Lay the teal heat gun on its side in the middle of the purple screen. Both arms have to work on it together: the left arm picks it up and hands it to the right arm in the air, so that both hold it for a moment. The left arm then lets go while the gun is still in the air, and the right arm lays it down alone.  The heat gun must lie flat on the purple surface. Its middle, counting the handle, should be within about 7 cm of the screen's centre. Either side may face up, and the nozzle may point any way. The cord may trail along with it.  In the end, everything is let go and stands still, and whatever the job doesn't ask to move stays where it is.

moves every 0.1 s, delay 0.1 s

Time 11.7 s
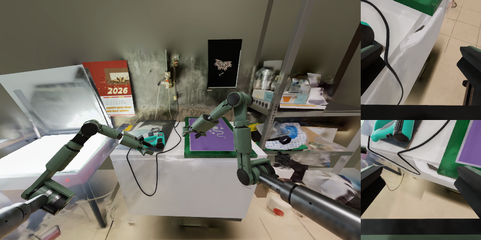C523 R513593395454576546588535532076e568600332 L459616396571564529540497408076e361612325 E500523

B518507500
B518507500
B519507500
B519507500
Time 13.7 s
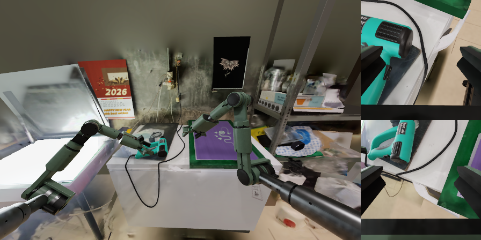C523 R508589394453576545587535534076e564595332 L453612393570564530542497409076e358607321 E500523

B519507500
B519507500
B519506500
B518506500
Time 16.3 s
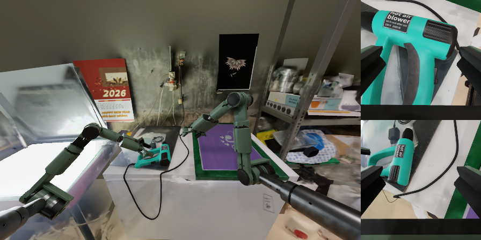C523 R511588396454576546588535532076e566594332 L456615397571564530540499408076e358609324 E500523

L501512501
L501512501501500500500
L501511500
L502510500
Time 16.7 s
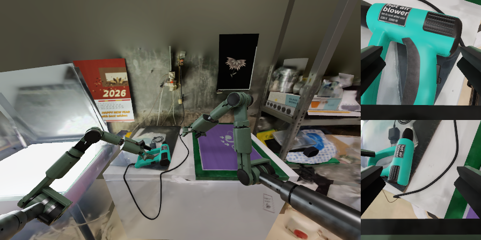C523 R511588396454576546588535532076e566594332 L457620397571563530539500408076e359612321 E500523

L502509500
L502509500
L502508501
L501507501
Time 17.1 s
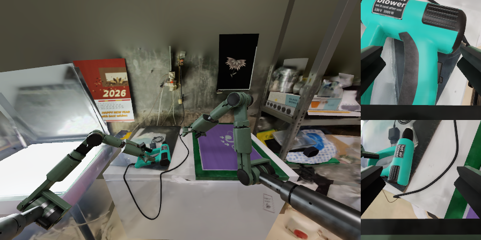C523 R511588396454576546588535532076e566594332 L457623397571563530539500408076e359613320 E500523

L501506500
L501505500
L501504500
L501504500
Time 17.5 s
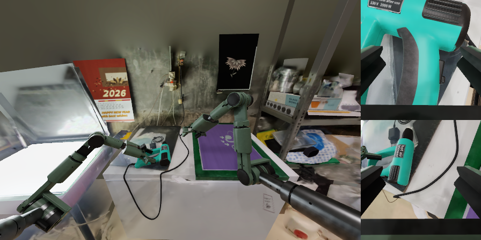C523 R511588396454576546588535532076e566594332 L458626397571563530539500408076e359614319 E500523

L501504500
L501503500
L501503500
L501504501
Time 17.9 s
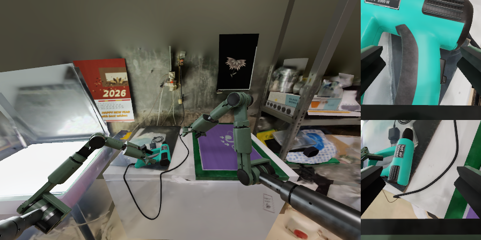C523 R511588396454576546588535532076e566594332 L458627397571563530539500408076e359615319 E500523

L501504501
L501503500
L501503500
L501503500
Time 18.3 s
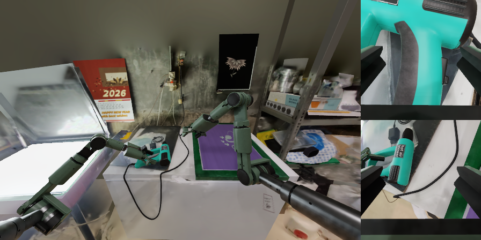C523 R511588396454576546588535532076e566594332 L459629398571563530539500408076e360616318 E500523

L501503500
L500503500
L500504500
L501503500
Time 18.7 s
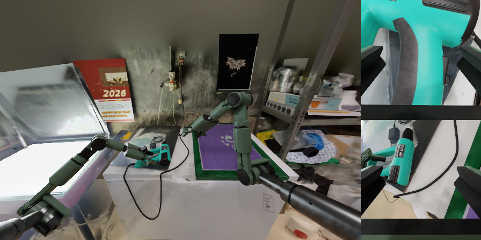C523 R511588396454576546588535532076e566594332 L459630398571563530539500408076e360616318 E500523

hold
hold
hold
hold
L500500500501500500460
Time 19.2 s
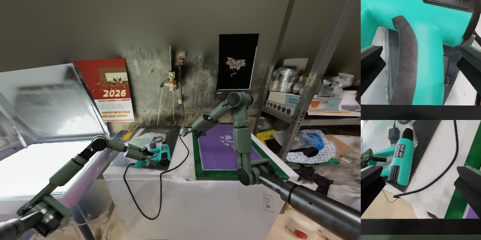C523 R511588396454576546588535532076e566594332 L459631398571563530539500408076e360617317 E500523

L500499500501500500460
L500499500500500500460
L500499500500500500460
L500500500500500500460
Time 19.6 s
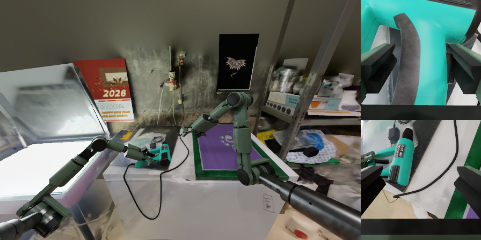C523 R511588396454576546588535532076e566594332 L459631398571563531539501408056e360617317 E500523

L500500500500500500460
L500493500
L500487500
L500485500
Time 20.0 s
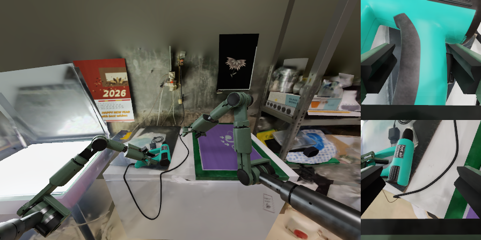C523 R511588396454576546588535532076e566594332 L459630397571564530539500408056e360616318 E500523

L500484501
L500484501
L501484501
L500484501
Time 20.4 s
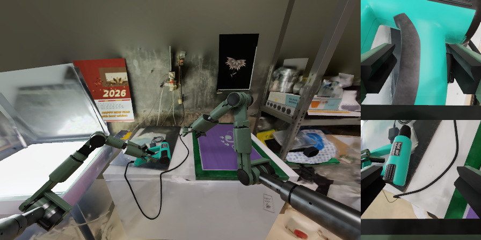C523 R511588396454576546588535532076e566594332 L459624397571564530539500408056e360613321 E500523

L500483501
L500487501
L501494501
L500498501
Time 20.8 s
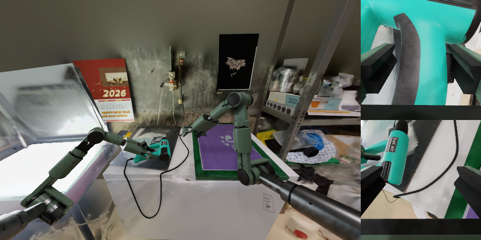C523 R511588396454576546588535532076e566594332 L459620397571564530539500408056e360611322 E500523

L500498501
L501498501
L501498501
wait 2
L504499499e503500501
L516497496499499501490e513501505
L530493491498497502490e526500511
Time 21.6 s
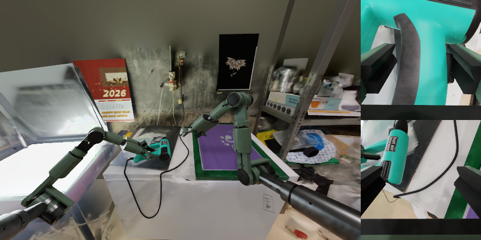C523 R510588396454576546588535532076e566594332 L461620397570565531541500409056e364611324 E500523

L541488488499495502490e536500514
L546483487500493502490e543498515
L549477484501493501490e547495516
L546472485502493500490e546493514
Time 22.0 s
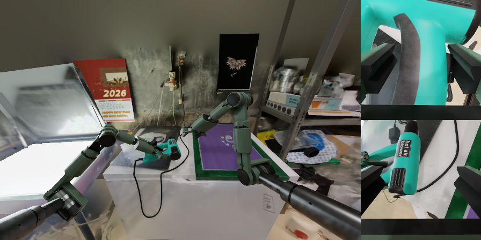C523 R511588396454576546588535532076e566594332 L480613391565567536550499413056e379611329 E500523

L541470485502493499490e543492511
L532474487502494498490e534494507
L519483492502496498490e519496503
L506494497e506499501
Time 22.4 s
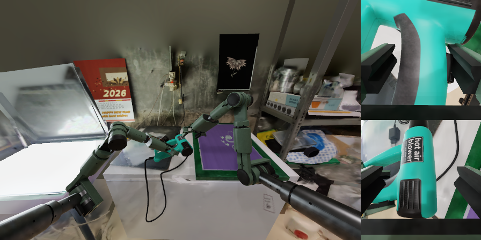C523 R511588396454576546588535532076e566594332 L492604386563565543557500418056e392609332 E500523

hold
hold
hold
hold
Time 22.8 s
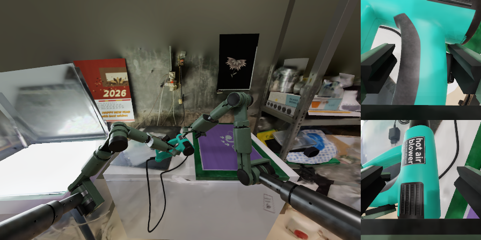C523 R511588396454576546588535532076e566594332 L493603385563564544557500418056e394609333 E500523

hold
hold
hold
hold
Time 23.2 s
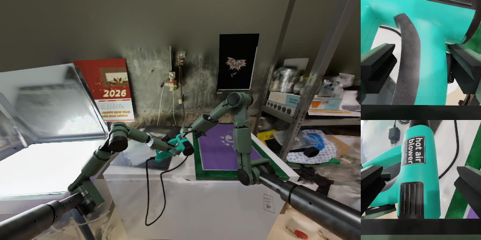C523 R511588396454576546588535532076e566594332 L493603385563564544557500418056e394609333 E500523

hold
hold
hold
hold
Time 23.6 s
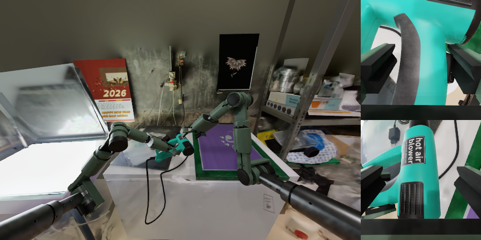C523 R511588396454576546588535532076e566594332 L493603385563564544557500418056e394609333 E500523

hold
hold
hold
hold
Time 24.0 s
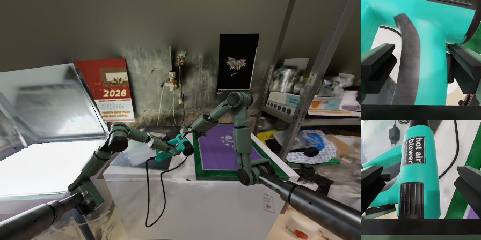C523 R511588396454576546588535532076e566595332 L493603385563564544557500418056e394609333 E500523

R497504502
R494509504
R493511505
R493511505
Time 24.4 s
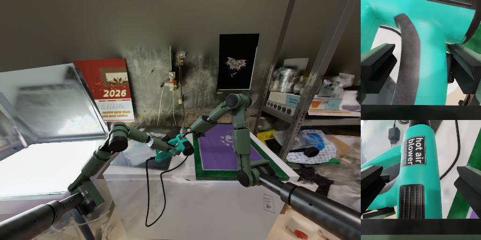C523 R509590397454576546588535532076e566596331 L493603385563564544557500418056e394609333 E500523

R495508504
R496507504e507504501
R495508505e508504501
R495508505
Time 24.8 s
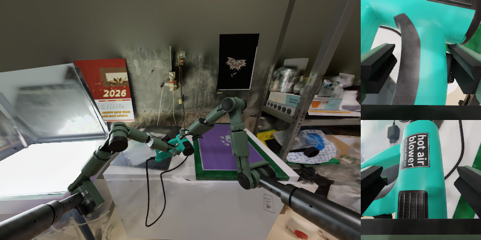C523 R506594399454576546588535532076e566598331 L493603385563564544557500418056e394609333 E500523

R496507504
R496506503
R496506503
R497504502
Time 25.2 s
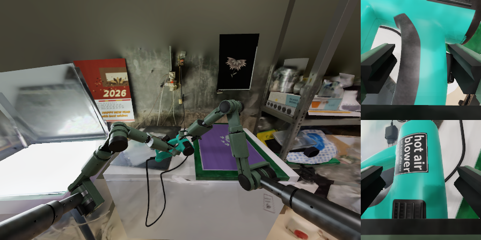C523 R505597401454576546588535532076e567599330 L493603385563564544557500418056e394609333 E500523

R497504502
R497504503
R498504502e505502501
R498503502e506502502
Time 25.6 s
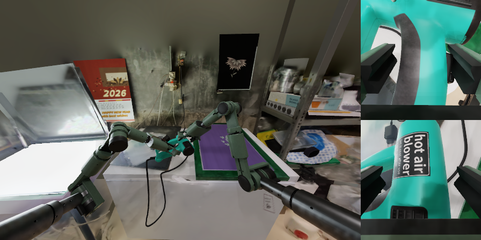C523 R503599401454576546588535532076e567600330 L493603385563564544557500418056e394609333 E500523

R498503503
R498503502
R498503501
R498503502
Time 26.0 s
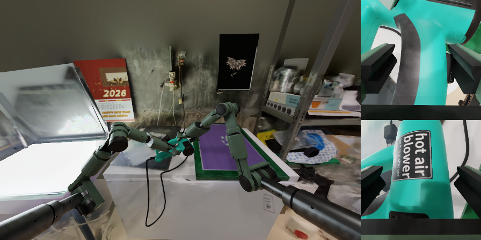C523 R503600403454576546588535532076e568600330 L493603385563564544557500418056e394609333 E500523

R498503502
R498503502
R498503502
R498502501
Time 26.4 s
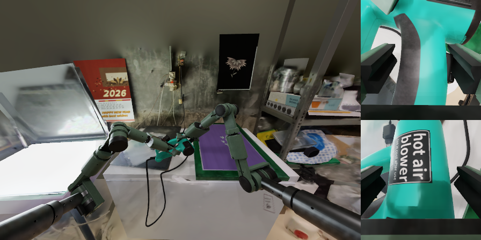C523 R502601404454576546588535532076e568600330 L493603385563564544557500418056e394609333 E500523

R498503501
R498503502
R499502501
hold
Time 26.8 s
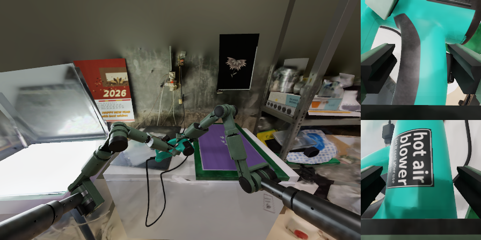C523 R502602404454576546588535532076e568601330 L493603385563564544557500418056e394609333 E500523

hold
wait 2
R500499500500500500460
R500499500500500500460
R500500500500499500460
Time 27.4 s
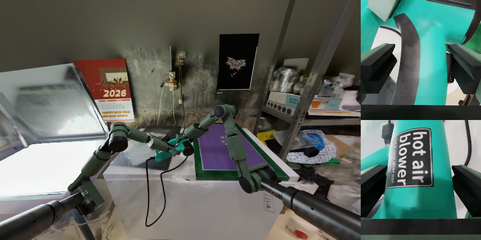C523 R502602404454576546588535532068e568601329 L493603385563564544557500418056e394609333 E500523

R500500500500500501460
R500500500500500500460
R500500500500500500460
hold
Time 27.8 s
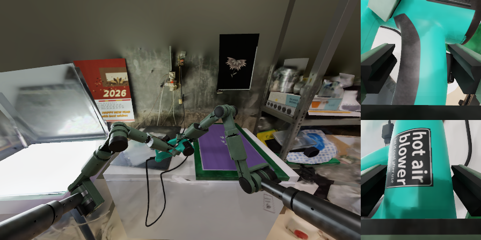C523 R502602404453576546588535532067e568601329 L493603385563564544557500418056e394608333 E500523

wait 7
L501499500500500500520
L500499500500500500520
L500499500500500500519
L499502500499500500508
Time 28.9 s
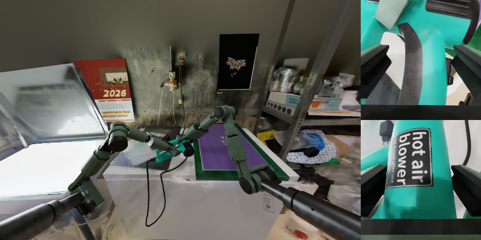C523 R502604404454576545588534532067e568602329 L494602386563563544557500418074e394608333 E500523

R499498500
hold
hold
L498495498
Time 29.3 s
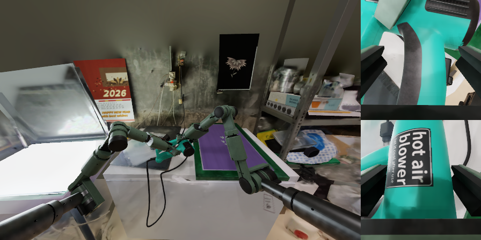C523 R502604404454576546588534532067e568601329 L494602386564563544557500418074e394608333 E500523

L495489496
L494487496
L494488496
L494488496
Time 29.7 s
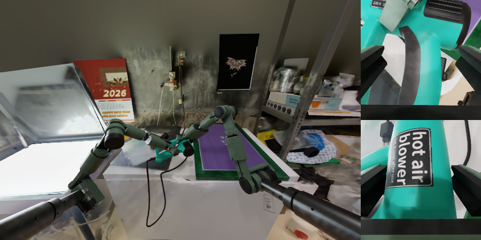C523 R502604404454576546588534532067e568601329 L492598384564563544557500418074e394606334 E500523

L494487496
L496492498
L496493498
L494490496
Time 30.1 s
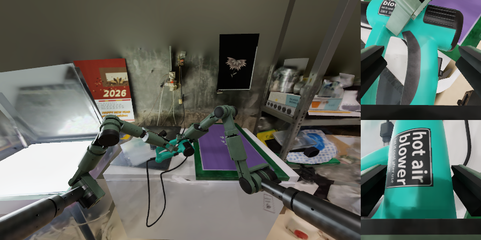C523 R502603404454576546588534532067e568601329 L490594383564563544557500418074e393603336 E500523

L494487496
L494487496
L494488496
L494487496
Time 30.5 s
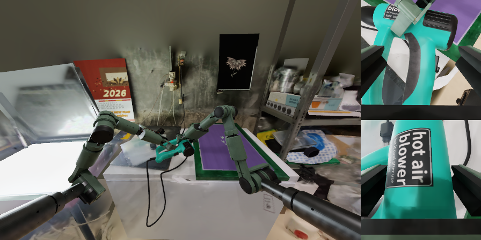C523 R502603404454576546588534532067e568601329 L487589381564563544557500418074e393601338 E500523

L496492498
L499497499
L500500500
hold
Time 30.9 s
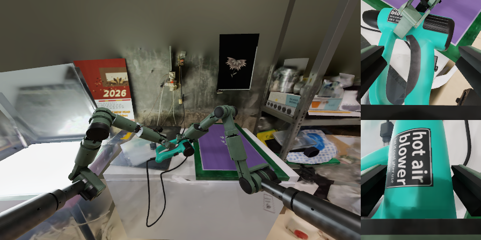C523 R502603404454576546588534532067e570601330 L486586380564563544557500418074e393599339 E500523

hold
R510501509e506498503
R536506531500502498490e522495511
R572512557499505496490e542490520
R605513574499507496490e559485524
R629510577500508497490e571481523
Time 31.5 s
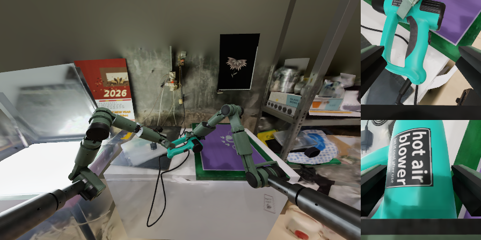C523 R529608424459579547591531528067e584597335 L486586380564563544557500418074e393599339 E500523

R643506570500509498490e577478518
R644501557501509500490e576475512
R631497540502508501490e568477505
R602495523502507501490e552481500
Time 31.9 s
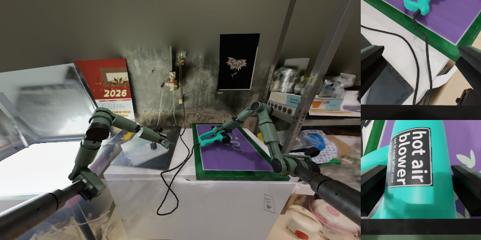C523 R587610447466578552594529518067e611590340 L486586380564563544557500418074e393599339 E500523

R562496511501504501490e531488499
R525497504e512493500
R504499501
hold
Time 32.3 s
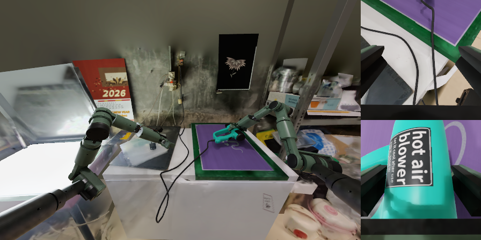C523 R603608450468577554594530514067e622586340 L486586380564563544557500418074e393599339 E500523

hold
hold
hold
hold
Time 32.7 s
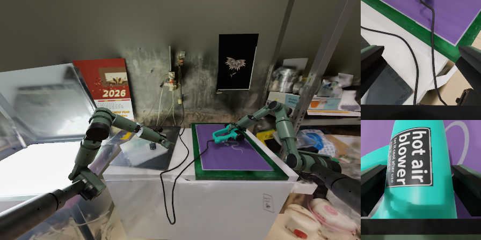C523 R603609450467577554594530514067e622586341 L486586380564563544557500418074e393599339 E500523

hold
hold
hold
hold
